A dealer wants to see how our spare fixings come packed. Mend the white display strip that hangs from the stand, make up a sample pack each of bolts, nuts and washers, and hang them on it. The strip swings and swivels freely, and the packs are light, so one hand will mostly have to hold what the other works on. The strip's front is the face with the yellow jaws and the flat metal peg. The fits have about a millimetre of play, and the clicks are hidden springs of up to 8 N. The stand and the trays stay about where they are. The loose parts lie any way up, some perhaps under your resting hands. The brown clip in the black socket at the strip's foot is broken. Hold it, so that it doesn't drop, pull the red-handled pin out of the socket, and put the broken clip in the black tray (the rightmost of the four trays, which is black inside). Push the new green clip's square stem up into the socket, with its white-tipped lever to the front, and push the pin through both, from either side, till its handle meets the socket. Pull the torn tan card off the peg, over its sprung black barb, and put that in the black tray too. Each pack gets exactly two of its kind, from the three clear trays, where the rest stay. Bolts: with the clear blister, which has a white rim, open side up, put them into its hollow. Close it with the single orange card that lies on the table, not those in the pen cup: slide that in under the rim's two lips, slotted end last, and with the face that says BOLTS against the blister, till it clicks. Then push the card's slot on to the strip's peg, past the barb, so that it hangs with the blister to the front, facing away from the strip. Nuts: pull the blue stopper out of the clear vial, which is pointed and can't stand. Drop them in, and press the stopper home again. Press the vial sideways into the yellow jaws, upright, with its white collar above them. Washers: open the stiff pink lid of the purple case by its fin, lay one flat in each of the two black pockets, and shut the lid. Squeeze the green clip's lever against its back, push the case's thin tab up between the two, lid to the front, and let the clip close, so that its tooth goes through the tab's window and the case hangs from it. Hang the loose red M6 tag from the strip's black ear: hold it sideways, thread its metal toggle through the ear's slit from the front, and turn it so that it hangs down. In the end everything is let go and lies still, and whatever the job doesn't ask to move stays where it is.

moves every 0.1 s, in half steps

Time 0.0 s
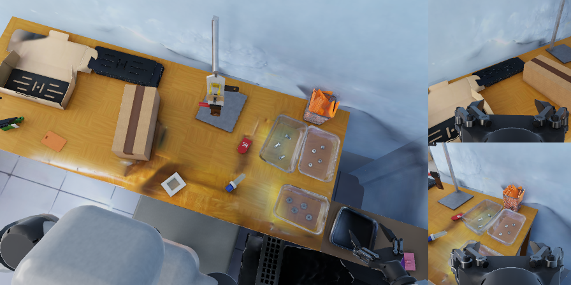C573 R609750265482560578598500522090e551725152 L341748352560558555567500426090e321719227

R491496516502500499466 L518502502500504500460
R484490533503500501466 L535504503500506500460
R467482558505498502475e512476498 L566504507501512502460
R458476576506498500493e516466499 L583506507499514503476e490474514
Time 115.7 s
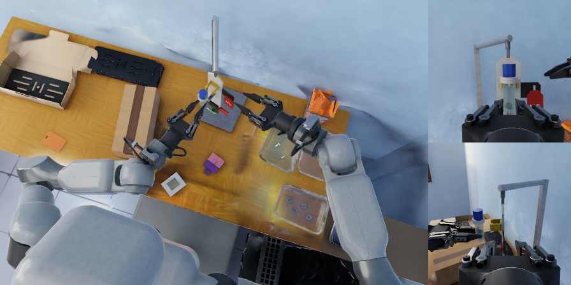C573 R518724352424530558560497580034e591691218 L494732355560499580580504440022e364761297

R464514525500498500486 L512498515
R452520531 L506500511
R454520526 L504498505
R463520521 L503496501e501490516
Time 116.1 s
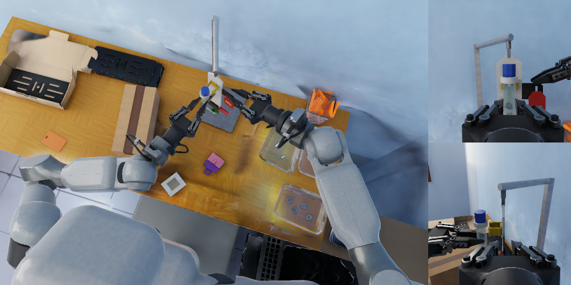C573 R510726357424530557559497580025e591689225 L495732357560499580580504440022e366761299

R474514515 Le500488517
R481512511
R487508506
R491506505
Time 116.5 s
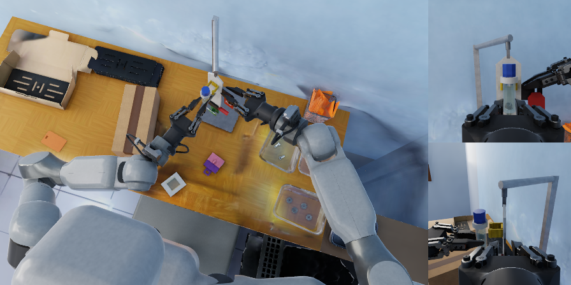C573 R507728359423530557559497581025e590688228 L495732356560499580580504440022e366760300

R497504503
R498504501 Le501492508
Le501492508
hold
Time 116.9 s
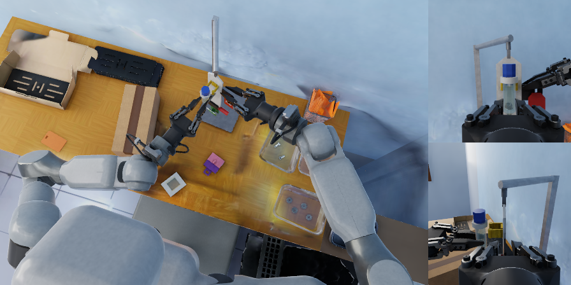C573 R507728360423530557559497581025e590688229 L495732357560499580580504440022e366759301

hold
hold
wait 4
R500500500500500500475
R500500500500500500475
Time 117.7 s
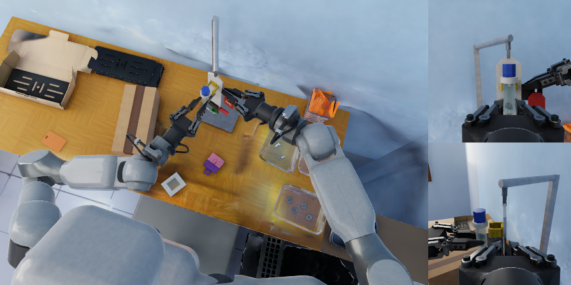C573 R507728359423530557559497581016e590688229 L495732357560499580580504440022e366759301

R500500500500500500485
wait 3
L503500503
L507500508
L508500512
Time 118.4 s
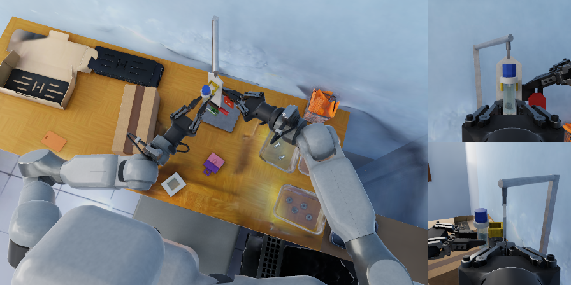C573 R507728359423530557559497581004e590688229 L496732357560499580580504440022e366759302

L511500513
L512500515
L512500515
L510498516e508490518
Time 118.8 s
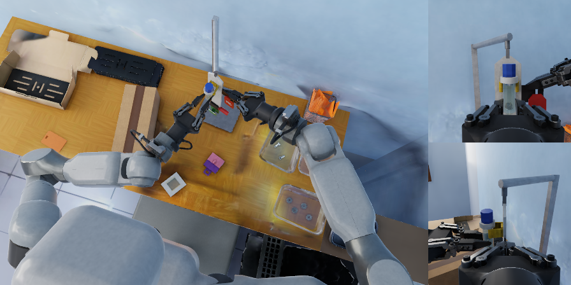C573 R507728360423530557559497581004e590688229 L498732360560499580580504440022e368759303

L508498516e508488518
L510500516
L510502516
L508502510
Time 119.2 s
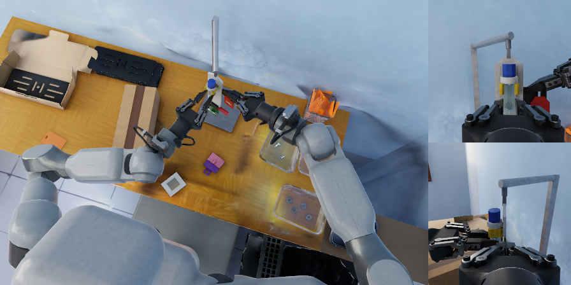C573 R507728360423530557559497581004e590688229 L499732362560499580580504440022e369757306

L503500503
hold
hold
R500500500500500500522 L501500502498500501540
R502500499500500500522 L500500500498500501540
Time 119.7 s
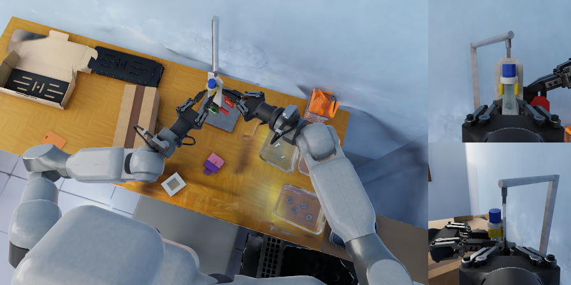C573 R507728360423530557559497581006e590688229 L500732363560500580580504440025e370757306

R512494492500500500517 L489498487500500500540
R522490484500500500505 L479500471500500500534
R542484475 L467512448504504507520
R552478465 L462520433509510514511
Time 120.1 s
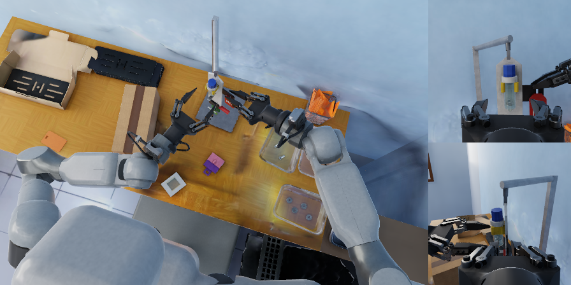C573 R511727355423530556558498581023e591689224 L495732356561499579579508439078e363755304

R551478470 L477544440520524533500
R544480474 L494558453531536546500
R531486481 L498566469537536551500
R525488487 L498566471537536551500
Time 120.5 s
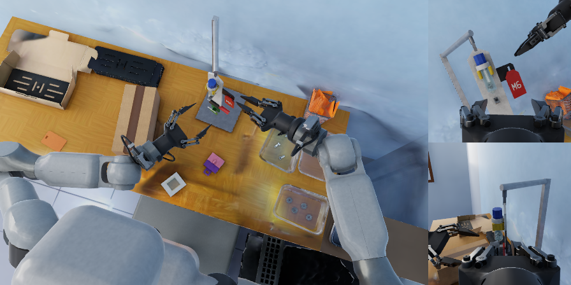C573 R518724350423530556559498581023e591691217 L494742346578504562554544429079e348741304

R516492492 L501570472535536553500
R512492498 L499568477537534553500
R506494500 L500566475537534551500e482456508
R504496501 L498568475535534552500e489464510
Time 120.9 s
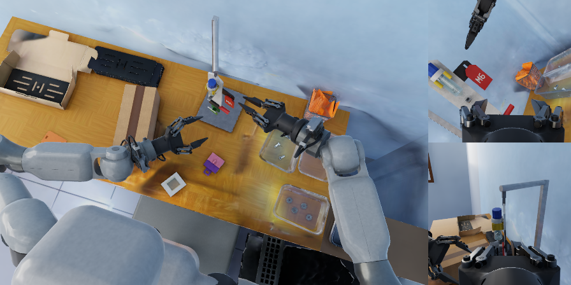C573 R520723350423530557559498581023e591691215 L495756339588522543513576436079e342729307

R504498499 L498566475535536552500
L497564478537536551500
L499564477537536551500
L502564474536536549500
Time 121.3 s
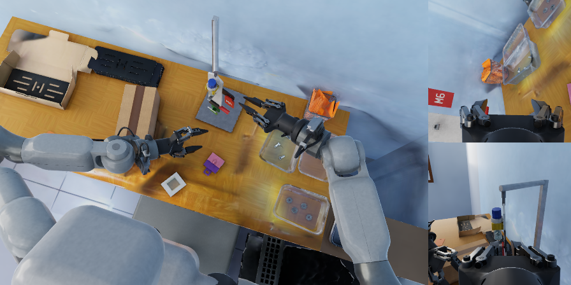C573 R520723350423530557559498581023e591691215 L495769334585545529467586461079e345722313

L503562472536536549500e539492539
L501564472537536551500e548498543
L503560472534538550500
L503560472534538550500
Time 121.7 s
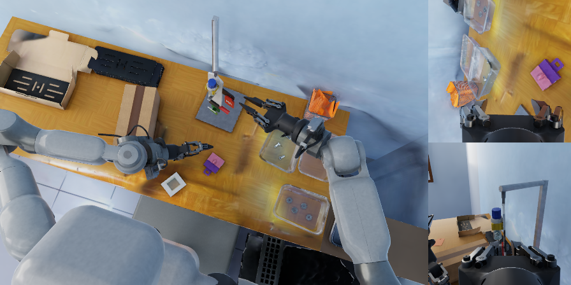C573 R520723350423530557559497581023e591691215 L495782328570567522431573497079e356720322

L502562474537536551500
L503562472537538551500e599494553
L503562472536538549500e606500544
L501564472536536549500
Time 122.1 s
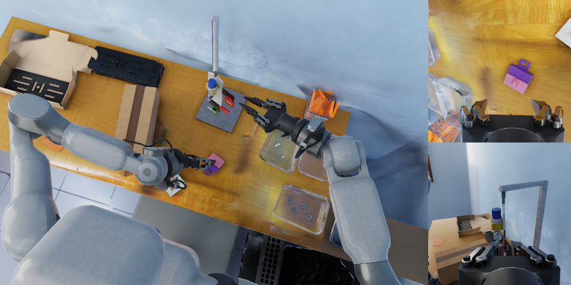C573 R520723350423530557559497581023e591691215 L495795322549583526415540533079e376718332

L500556475532534544500
L501548478526530538500
L498538488521520531500
L501530489517516524500
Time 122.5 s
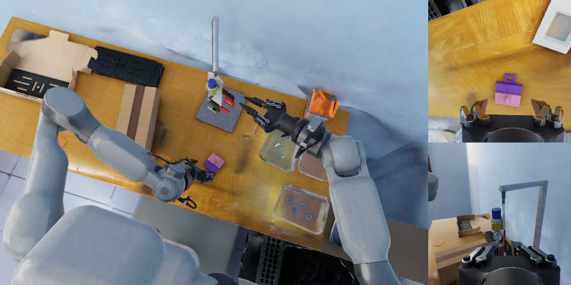C573 R520723350423530557559497581023e591691215 L495804318533588534417510554079e396716337

L501522491512512517500
L501516496510510511500
L499510498507506508500
L497508499504502505500
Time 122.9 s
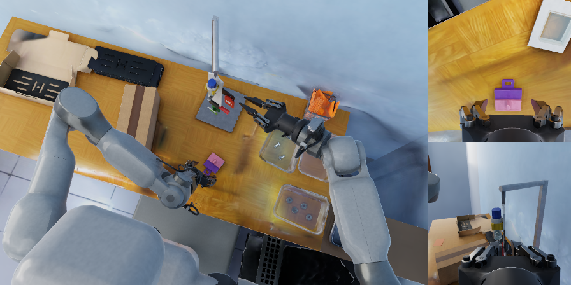C573 R520723350423530557559497581023e591691215 L495807317528588537420500559079e404715337

hold
Le507490502
Le505490502
hold
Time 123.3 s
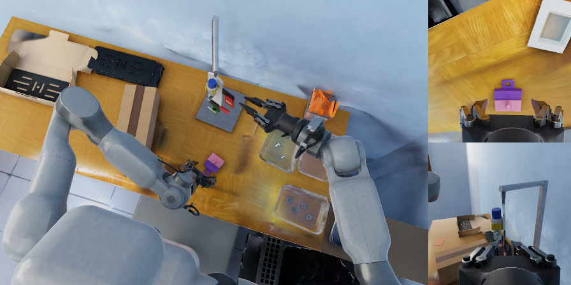C573 R520723350423530557559497581023e591691215 L495807317528588538420500560079e405715337

hold
hold
L506516506
L513530513
L512542517
